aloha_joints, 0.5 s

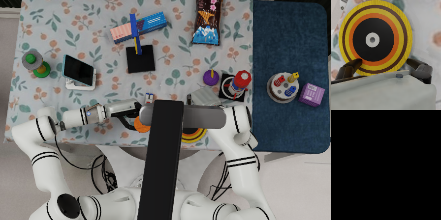R joints 101 -97 -46 -104 -27 66 21, 353 -112 16, -33 19 -92, 84 50 -20, 75, tips -2 55 131, -2 147 139, -12 91 82, -30 90 78, -49 95 76. L joints -55 -99 33 -50 99 87 -85, 276 64 111, -70 -71 0, 71 -70 0, 19, tips 15 76 132, 18 119 138, 22 87 83, 39 88 76, 57 95 71. Camera 70 -19 1449, 20 1 -98, 5 -100 0
[-0.962, -1.733, 0.576, -0.874, 1.729, 1.522, -1.478, 0.18, 0.015, 0.076, 0.132, 0.018, 0.119, 0.138, 0.022, 0.087, 0.083, 0.039, 0.088, 0.076, 0.057, 0.095, 0.071, 1.760, -1.693, -0.796, -1.820, -0.472, 1.159, 0.374, 0.71, -0.002, 0.055, 0.131, -0.002, 0.147, 0.139, -0.012, 0.091, 0.082, -0.030, 0.090, 0.078, -0.049, 0.095, 0.076]

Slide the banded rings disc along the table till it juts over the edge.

[-0.962, -1.733, 0.576, -0.874, 1.729, 1.522, -1.478, 0.00, 0.015, 0.075, 0.132, 0.018, 0.119, 0.138, 0.022, 0.087, 0.083, 0.039, 0.088, 0.076, 0.057, 0.095, 0.071, 1.746, -1.747, -0.778, -1.966, -0.415, 1.315, 0.285, 0.71, -0.003, 0.056, 0.131, -0.002, 0.147, 0.138, -0.012, 0.091, 0.082, -0.030, 0.090, 0.078, -0.049, 0.095, 0.076]
